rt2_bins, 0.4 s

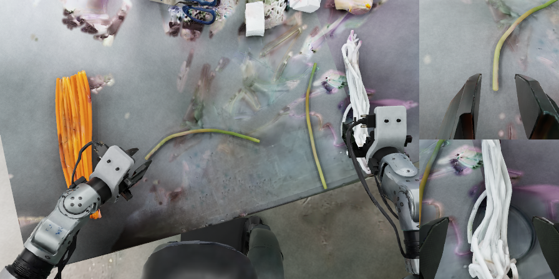R 318 -292 66, 69 5 -73, 7 -100 -1, 73. L 238 145 48, 61 -53 -59, -64 -76 2, 30. Camera 148 3 853, 16 1 -99, 4 -100 0

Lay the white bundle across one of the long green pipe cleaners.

0 129 128 123 128 128 128 31 129 127 123 129 128 129 192
